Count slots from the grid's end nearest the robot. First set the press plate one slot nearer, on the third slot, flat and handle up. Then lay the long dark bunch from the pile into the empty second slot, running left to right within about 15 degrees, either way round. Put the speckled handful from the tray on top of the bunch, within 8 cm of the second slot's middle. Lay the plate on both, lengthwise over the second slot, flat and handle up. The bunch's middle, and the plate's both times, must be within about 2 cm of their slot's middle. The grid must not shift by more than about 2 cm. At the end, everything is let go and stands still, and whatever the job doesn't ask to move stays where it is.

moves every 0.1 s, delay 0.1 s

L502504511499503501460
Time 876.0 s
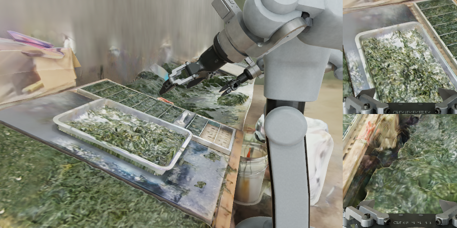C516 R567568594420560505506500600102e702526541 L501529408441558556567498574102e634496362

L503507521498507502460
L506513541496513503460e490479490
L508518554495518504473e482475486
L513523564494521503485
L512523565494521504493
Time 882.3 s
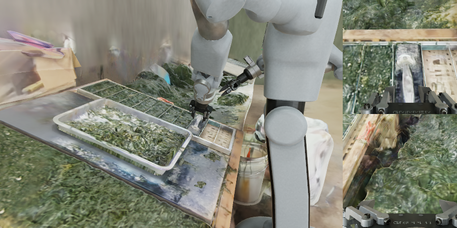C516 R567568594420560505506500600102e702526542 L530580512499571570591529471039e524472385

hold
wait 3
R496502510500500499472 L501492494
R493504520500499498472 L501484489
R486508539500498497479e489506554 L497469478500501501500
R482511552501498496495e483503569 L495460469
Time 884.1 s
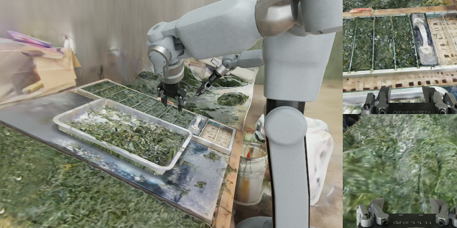C516 R542582656432573497496501600075e668515609 L503555464505573568588529463052e565480354

R491508536501500497500 L456499448
R493503525 L457500448499500501500
R496502511 L464501455
R498501503 L470501462
L480501473499500500500
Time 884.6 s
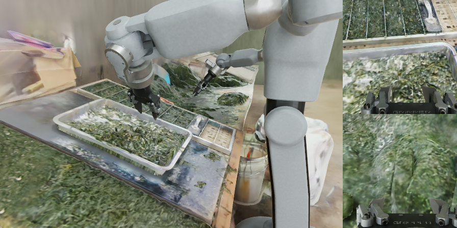C516 R539585672436576497495499600075e655513617 L482554438505573568587530461052e560477356

Re498494503 L486501481
Re498494503 L493500491
L497501496
hold
hold
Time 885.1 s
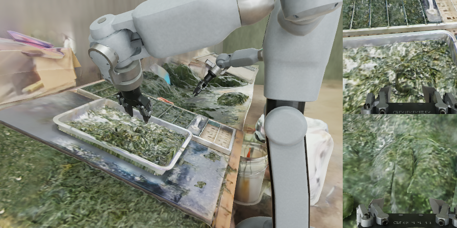C516 R539585672436577497495499600075e655512617 L477554432505574567587529461052e557475358

hold
hold
hold
hold
hold
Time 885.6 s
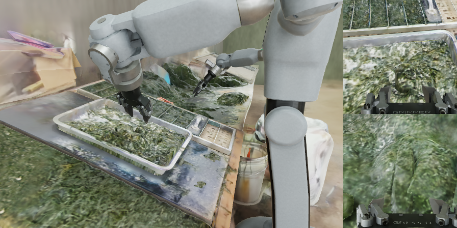C516 R539585672436576497495500600075e655512617 L477554432505574567587529461052e557474358

hold
R492503500500501499490
R485507499500502499490
R472512494499503500492
R464517493499505500500
R464517493499504501500
R470517494499503501500
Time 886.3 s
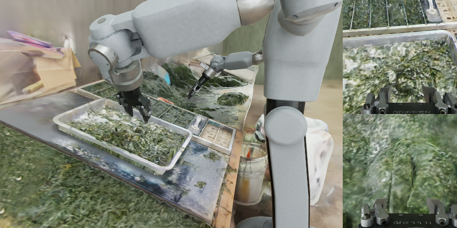C516 R529589672437577501500499600064e647518616 L477554432505574567587530461052e557474358

R481516498
R486514497
R491511499e489500501
R492509499e491499502
R497506500
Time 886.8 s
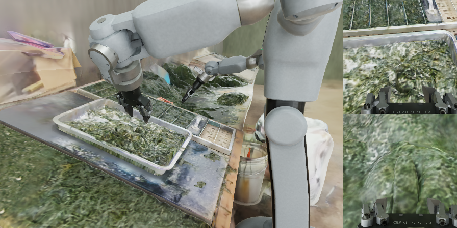C516 R519597670436577502503500600064e638523615 L477554432505574567587530461052e557474358

R499502500
R499501498
R499501498
R499502498
R499502498
R500501498
hold
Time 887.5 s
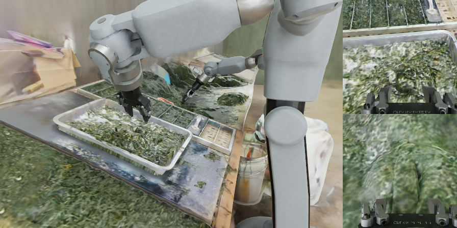C516 R519598670436577502503500600064e637523615 L477554432505574567587530461052e557474358

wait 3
R498502500
R497504500
R496505500
R496504500
R497502500500500500460
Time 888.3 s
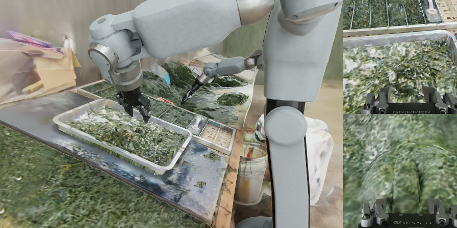C516 R518599670436577502503500600064e636523615 L477554432505574567587530461052e557474358

R498501500500500500460
R500501500500499500460
R500501500500499500460
R500501500500500500460
R500501500500500500460
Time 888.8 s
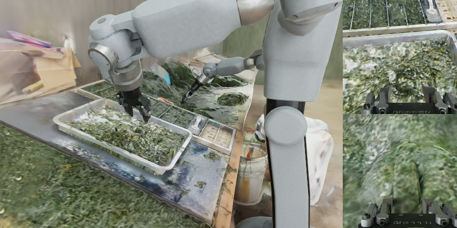C516 R517599670436577502503500600045e635523615 L477554432505574567587530461052e557474358

hold
R501491499501498500490
R501480499501496500490
R504460494502491501490
R505447489503488502490
R510453470504486503490
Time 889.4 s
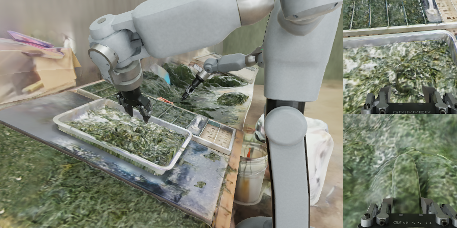C516 R519590668436577497494499600045e639519617 L477554432505574567587530461052e557474358

R514466451504485503490
R518481437503485501490
R518485435503485501490
R518488433504485502490
R519488433504486502490
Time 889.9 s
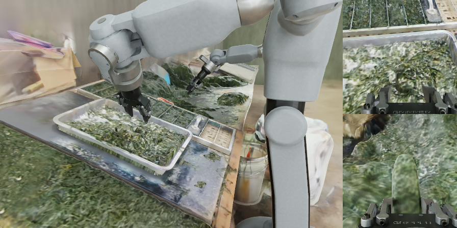C516 R526576643434574486471492595045e656506619 L477554432505574567587530461052e557474358

R520489432503485501490
R519489432503485501490
R519490433503486501490
R520491431502485500490
R518491431502486501490
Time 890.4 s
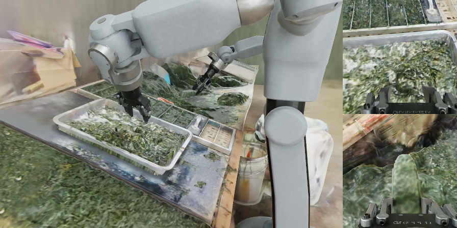C516 R535571611437574475449486585045e667490619 L477554432505574567587530461052e557474358

R515490431502487502490
R514491429501486503490
R514492430501486503490
R513495430502486502490e496489505
R513497430502486501490e486478512
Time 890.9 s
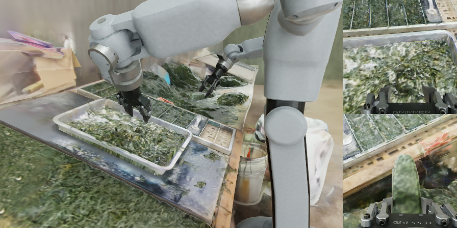C516 R542568578442573465432480571045e671492616 L477554432505574567587530461052e557474358

R514501430503485501490
R513502429503484502490
R514505430503484501490
R518512430505483499490
R518511423502483499490
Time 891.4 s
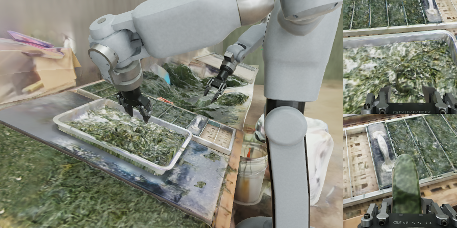C516 R544568550446573458421473555045e648466626 L477554432505574567587530461052e557474358

R514508426501484500490
R510512430502485500490
R507515433502486500490
R500519445501491500490e431528481
R492522459500496500490e447533481
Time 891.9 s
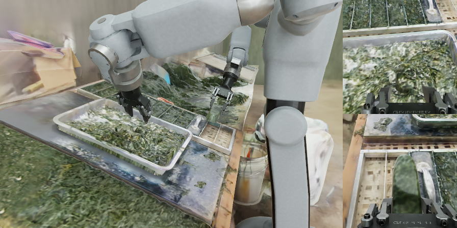C516 R548575513458575449410470531045e601463622 L477554432505574567587530461052e557474358

R491518475
R493513483
R496507492
R500502496
hold
